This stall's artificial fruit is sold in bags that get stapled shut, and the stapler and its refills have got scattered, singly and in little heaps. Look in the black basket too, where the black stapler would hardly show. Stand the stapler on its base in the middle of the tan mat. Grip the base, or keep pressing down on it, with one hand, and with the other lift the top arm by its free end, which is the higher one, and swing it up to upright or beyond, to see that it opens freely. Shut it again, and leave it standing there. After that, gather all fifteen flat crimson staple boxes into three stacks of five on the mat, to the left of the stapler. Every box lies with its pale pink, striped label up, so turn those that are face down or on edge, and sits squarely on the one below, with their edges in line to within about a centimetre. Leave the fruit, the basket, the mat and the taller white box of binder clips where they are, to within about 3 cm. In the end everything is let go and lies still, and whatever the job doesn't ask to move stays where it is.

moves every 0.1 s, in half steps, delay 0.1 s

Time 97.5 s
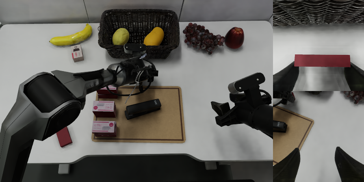C563 R556632312472575559591501542054 L499673357502584553600502493067

L498508501
L498486496499502503490
L499466492500504504490
L484424483509520520490
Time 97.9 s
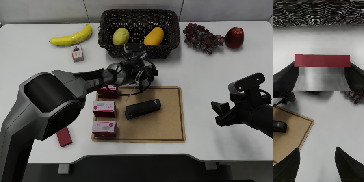C563 R556632312472575559591501542054 L499673357502585553600503491067

L470382476519534533490
L458354462527550549490
L453348453533560558490
L447358436532566567490
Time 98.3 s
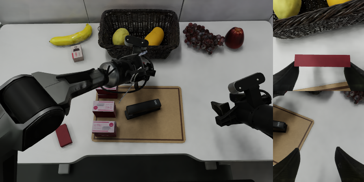C563 R556632312472575559591501542054 L494654353499578562592525470067

L445368426531566569490
L443384414526566572490
L441396404524566573490
L438420392520568577490
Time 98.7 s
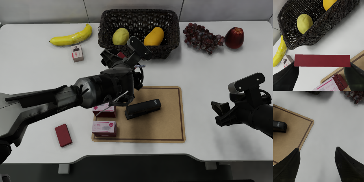C563 R556632312472575559591501542054 L486635340499568573559560445067

L433438387516568578490
L435466391510568585490
L437486399509568588490
L443508414507568593490
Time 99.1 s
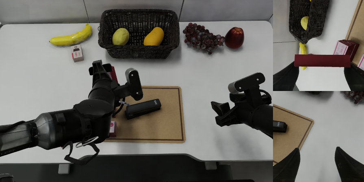C563 R556632312472575559591501542054 L477629323501564577502577436067

L451522426508568595490
L465532441512568598490
L475538454514568599490
L486540465517570600490
